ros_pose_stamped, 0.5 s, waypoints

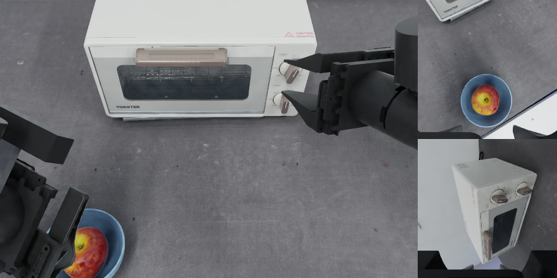R 323 -102 243, 84 31 -45, -48 2 -88, 38. L 154 205 149, 44 -28 -85, -53 -85 1, 73. Camera -26 17 594, 59 -3 -81, -4 -100 0
right_pose: {position: {x: 0.3226, y: -0.1018, z: 0.2430}, orientation: {x: -0.650, y: 0.552, z: -0.257, w: 0.455}}
right_gripper: {position: 0.0382}
left_pose: {position: {x: 0.1538, y: 0.2052, z: 0.1488}, orientation: {x: 0.927, y: -0.261, z: 0.258, w: 0.079}}
left_gripper: {position: 0.0735}

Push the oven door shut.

right_pose: {position: {x: 0.3229, y: -0.1016, z: 0.2387}, orientation: {x: -0.653, y: 0.553, z: -0.256, w: 0.449}}
right_gripper: {position: 0.0380}
left_pose: {position: {x: 0.1538, y: 0.2052, z: 0.1487}, orientation: {x: 0.927, y: -0.261, z: 0.258, w: 0.079}}
left_gripper: {position: 0.0740}
